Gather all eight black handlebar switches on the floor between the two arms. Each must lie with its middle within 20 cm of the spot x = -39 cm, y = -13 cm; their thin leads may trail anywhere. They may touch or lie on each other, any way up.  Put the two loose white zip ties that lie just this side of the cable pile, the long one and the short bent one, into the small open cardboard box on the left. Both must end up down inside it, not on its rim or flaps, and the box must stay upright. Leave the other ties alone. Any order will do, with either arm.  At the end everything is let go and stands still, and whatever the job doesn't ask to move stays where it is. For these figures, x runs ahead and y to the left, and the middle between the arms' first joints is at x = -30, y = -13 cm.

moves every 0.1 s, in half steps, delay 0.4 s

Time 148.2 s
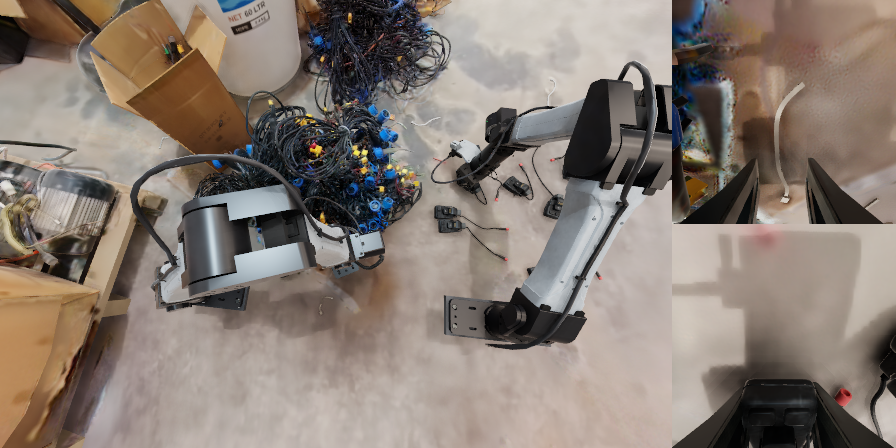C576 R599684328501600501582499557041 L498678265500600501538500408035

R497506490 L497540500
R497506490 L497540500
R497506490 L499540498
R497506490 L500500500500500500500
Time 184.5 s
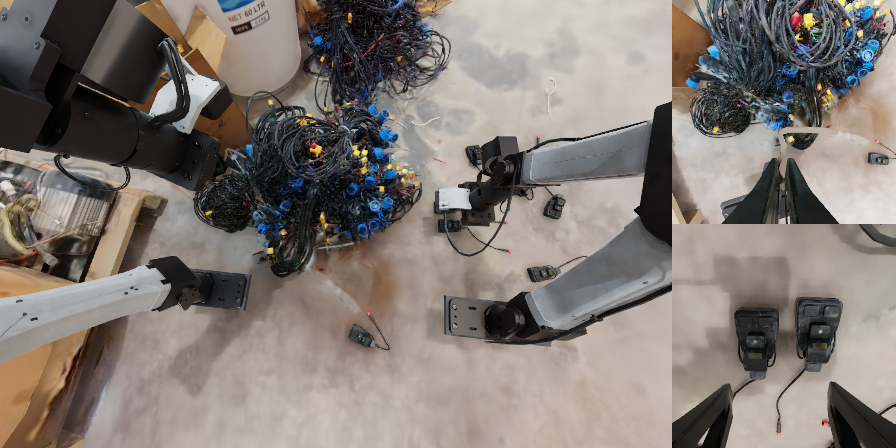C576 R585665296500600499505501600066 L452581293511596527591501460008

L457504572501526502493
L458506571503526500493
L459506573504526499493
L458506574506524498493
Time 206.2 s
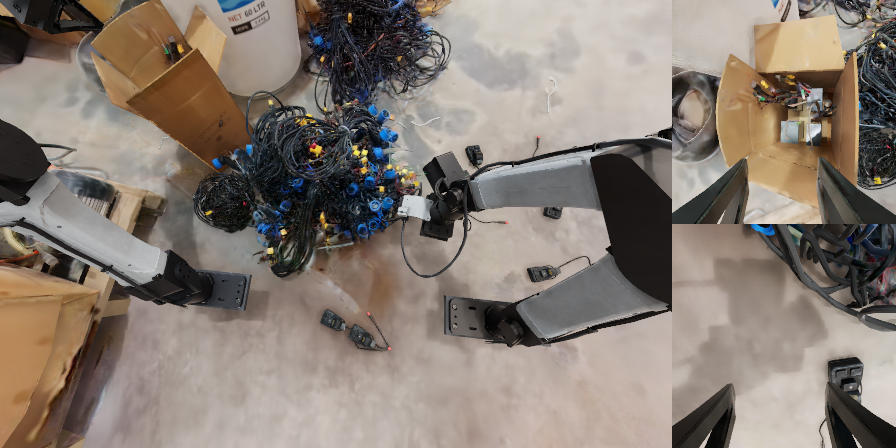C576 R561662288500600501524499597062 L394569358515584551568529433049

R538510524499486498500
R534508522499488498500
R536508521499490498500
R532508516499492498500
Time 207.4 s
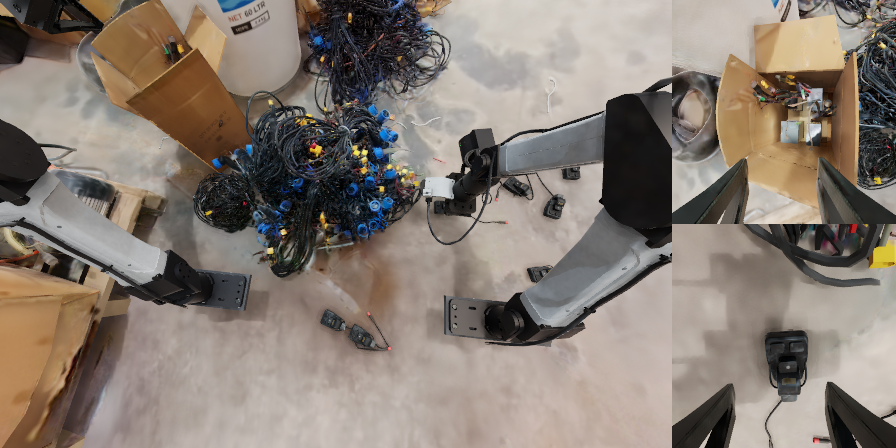C576 R577667304500600501514499599062 L394569358515584551568529433049

R510502493
R508500494
R510500493
R510500493
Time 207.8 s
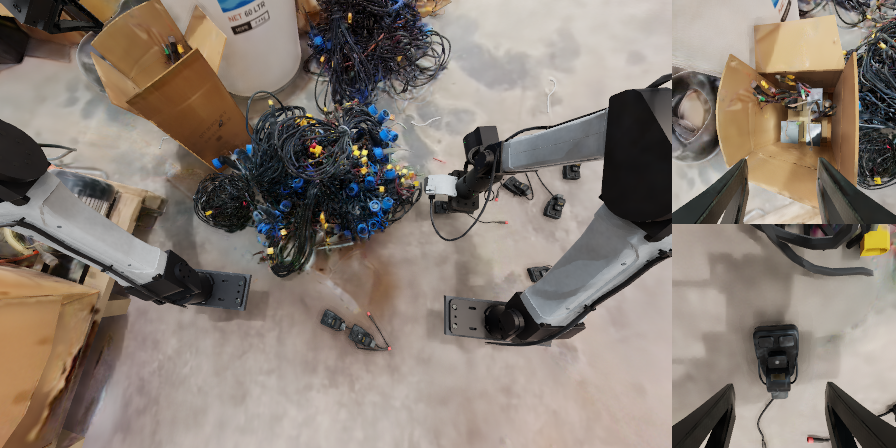C576 R580668306500600502513498599062 L394569358515584551568529433049

R505500494
R502500496
R500500497
hold
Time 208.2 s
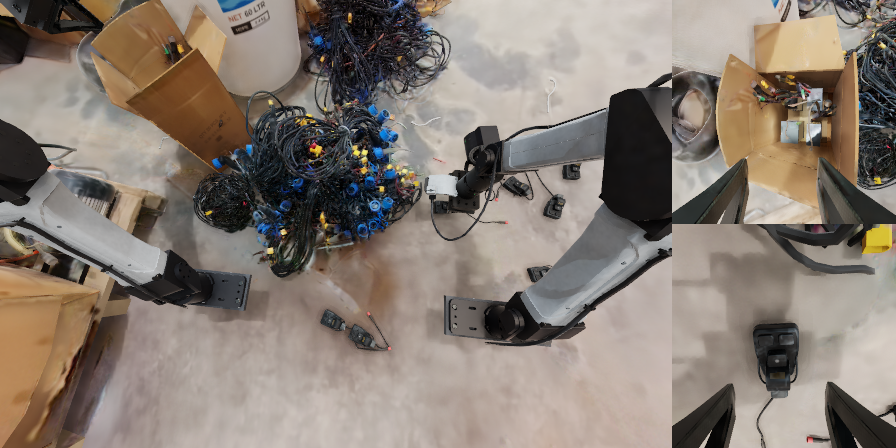C576 R580668306500600501513499599062 L394569358515584551568529433049

hold
R493522498499498498500
R488540497499496498500
R488538497
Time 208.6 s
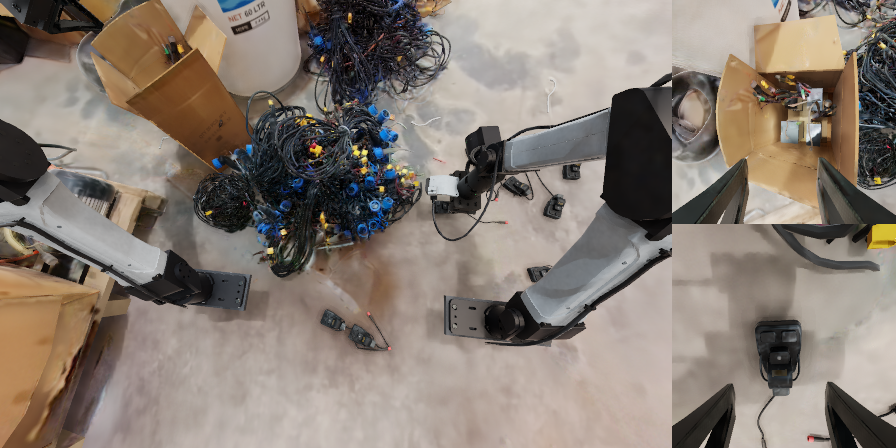C576 R581668305500600500512500599062 L394569358515584551568529433049

R490534503
R489530508
R490530507
R492526506
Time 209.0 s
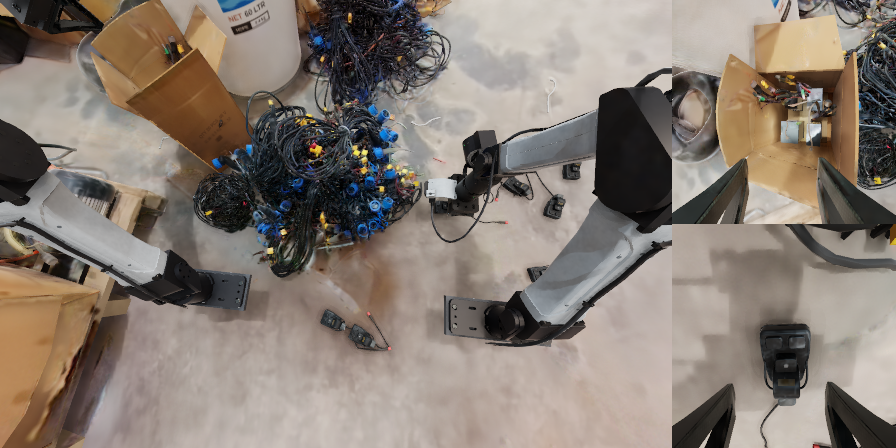C576 R580673303500600497512503599062 L394569358515584551568529433049

R492518509
R493516510
R493514510
R493516508
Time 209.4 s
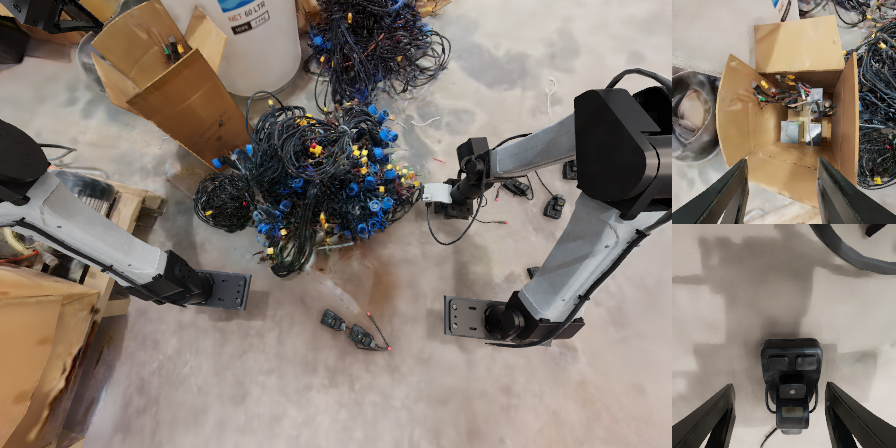C576 R580678303500600497511503599062 L394569358515584551568529433049

R493518508
R493516508
R493510508
R492502509
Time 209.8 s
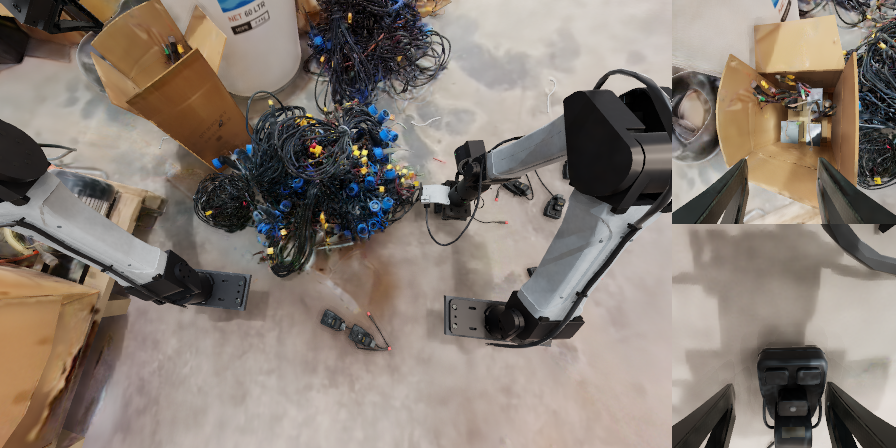C576 R580680303500600497511503599062 L394569358515584551568529433049

R493500510
R493500510
R495500506
hold
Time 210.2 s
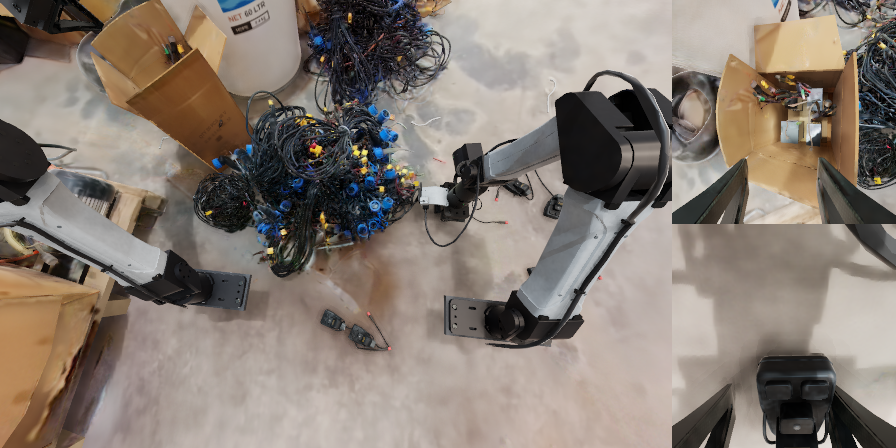C576 R580683303500600497511503599062 L394569358515584551568529433049

R501500502502500499460
R503500500502500499460
R502500499499500498460
R500500497499500498460
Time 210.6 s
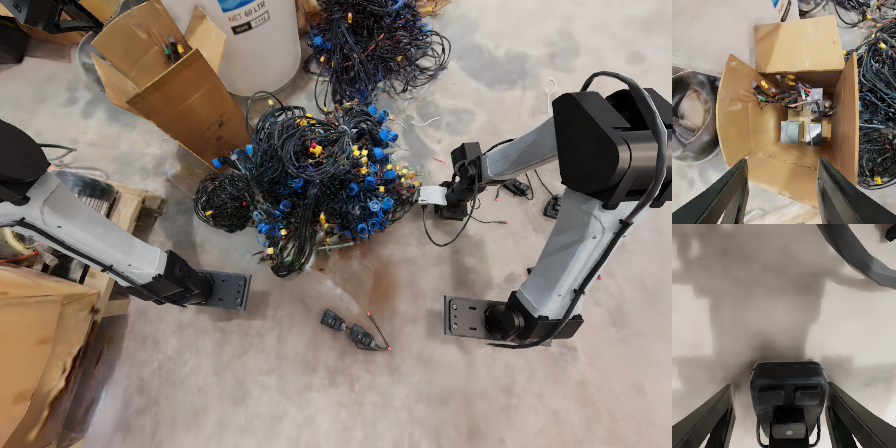C576 R579683304500600499510502599062 L394569358515584551568529433049

R500500497500500500460
hold
hold
hold
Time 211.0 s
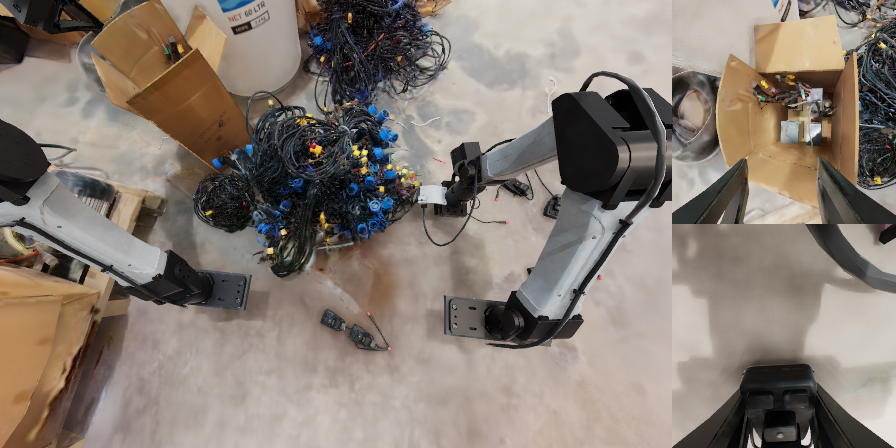C576 R579683304500600499510501599042 L394569358515584551568529433049

hold
R499474496
R499448496
R485410486
R472380483506498501490
R453376470508498501490
R445386456508500501490
R447410445
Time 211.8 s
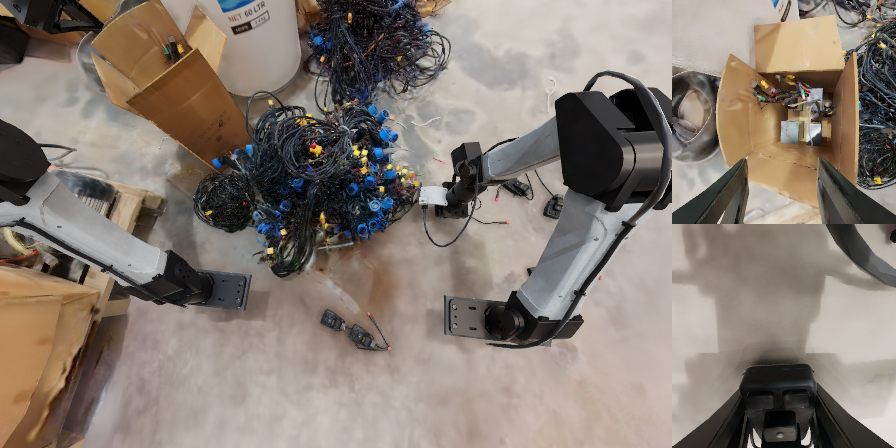C576 R579678302500600496510504599042 L394569358515584551568529433049

R451426447
R453446447503504500490
R453460443
R450474440
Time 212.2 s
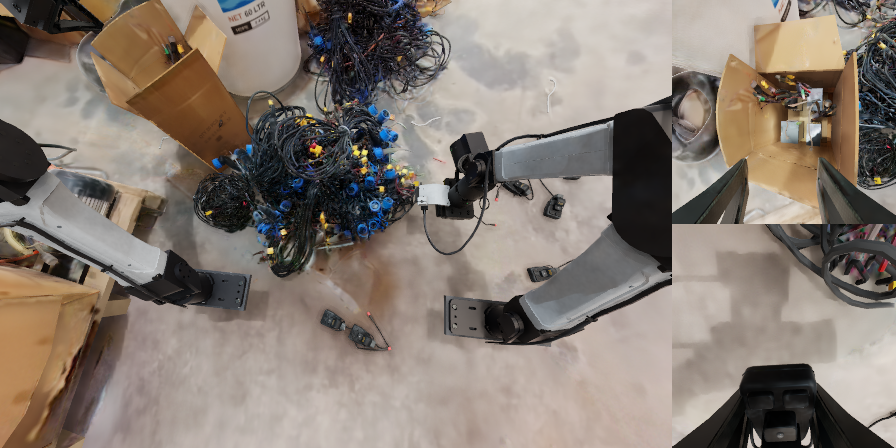C576 R571661296501600499507501600042 L394569358515584551568529433049

R451482437501506502490
R451488437501506502490
R451490437501508502490
R449490438501508502490
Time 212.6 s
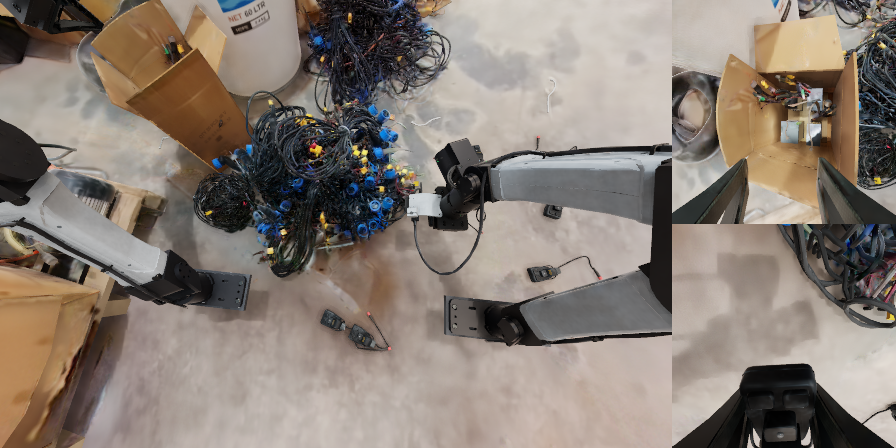C576 R562653287501600500505500600042 L394569358515584551568529433049

R450490440501508502490
R450490440502510503490
R450490440502510503490
R451490437501510502490
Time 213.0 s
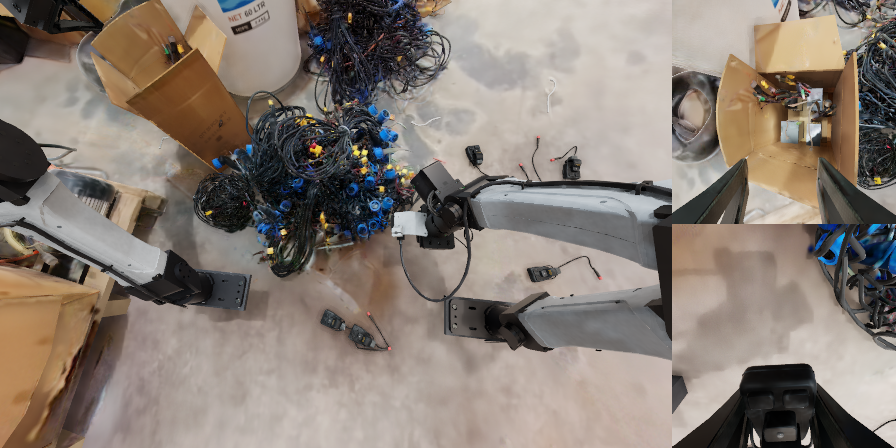C576 R553653277502600499503501600042 L394569358515584551568529433049

R452492436501510502490
R457492435502510503490
R460492433501510504490
R466492431500510503490
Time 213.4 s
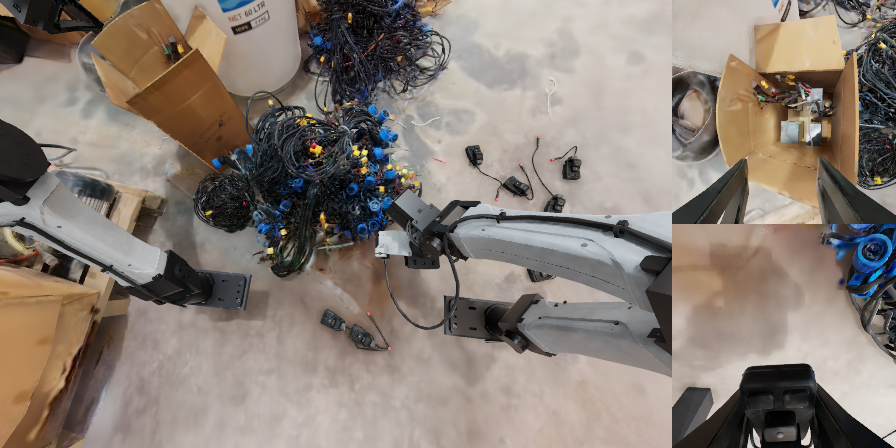C576 R543652265502600500501500600042 L394569358515584551568529433049

R466492428500510503490
R472492426500510503490
R475492424500510503490
R481492424500512503490
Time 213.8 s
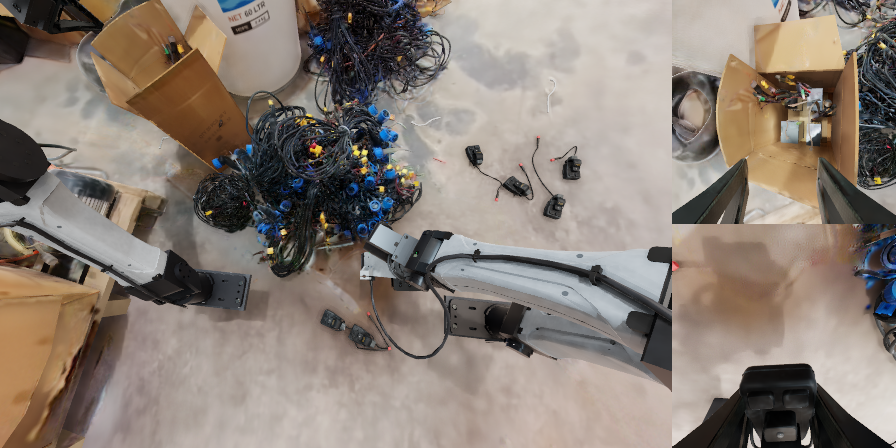C576 R536652255503600500500500600042 L394569358515584551568529433049

R484490422500512503490
R491492422500512503490
R493492420500510503490
R499494421498510504490
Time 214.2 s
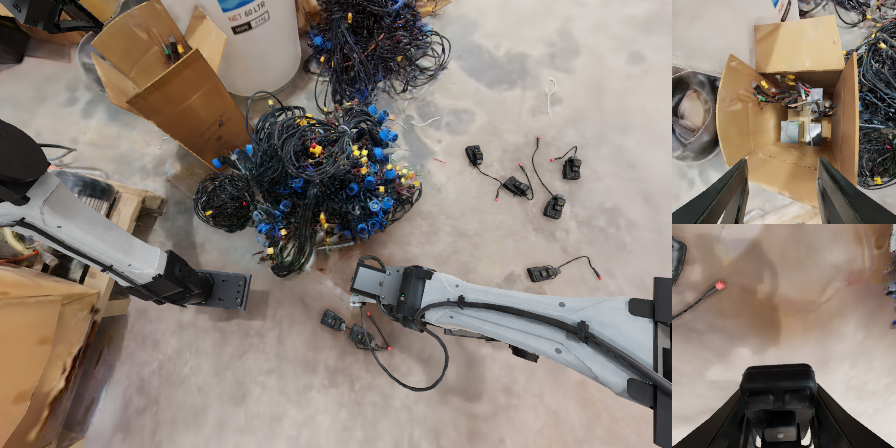C576 R530652240503600501499499600042 L394569358515584551568529433049

R501496422498510504490
R504506422497510502490
R505518424497510502490
R509536431497510500490
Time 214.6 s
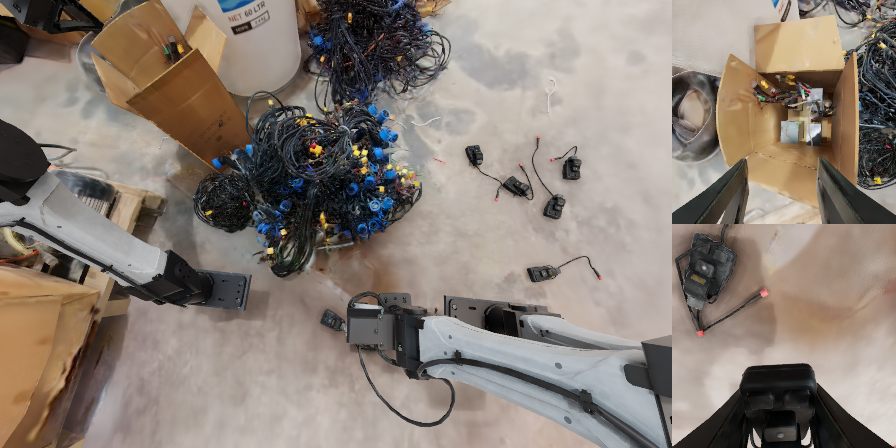C576 R529652228503600502498498600042 L394569358515584551568529433049

R515548436498510497490
R518554444499510496490
R518558447499510496490
R516562458499508496490
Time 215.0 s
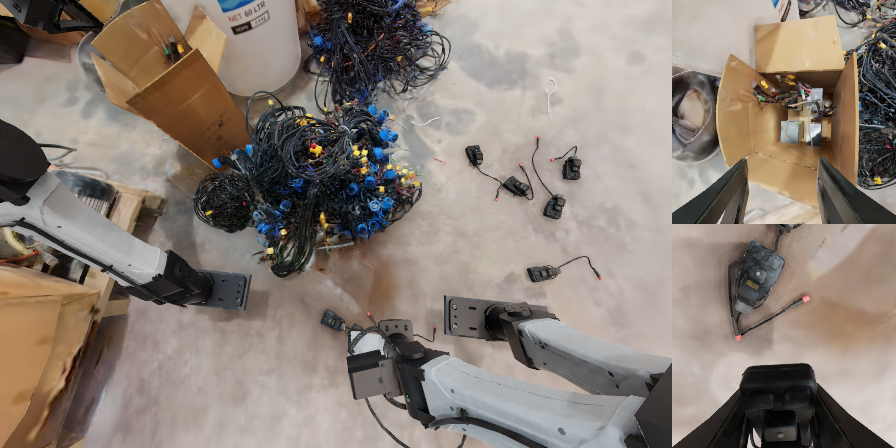C576 R529654215500600502497498600042 L394569358515584551568529433049

R512562469499508496490
R507544480499506498490
R502536486
R494532489
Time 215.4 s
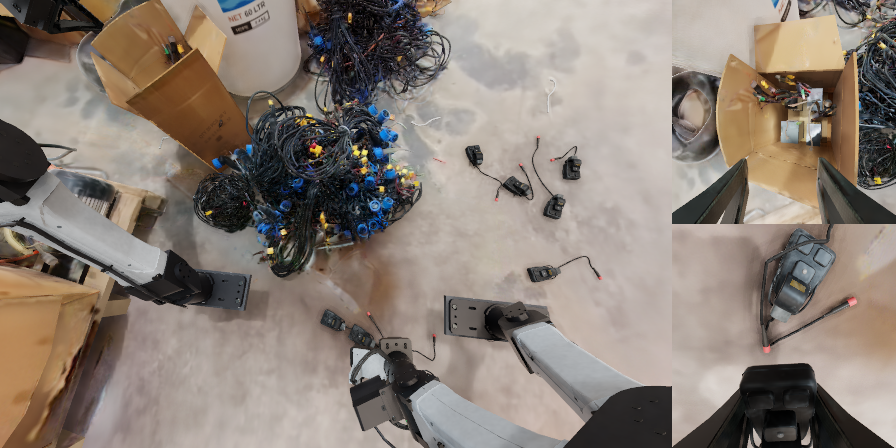C576 R530666204501600503498497600042 L394569358515584551568529433049

R498532494
R498526494
R494518492
R491514492
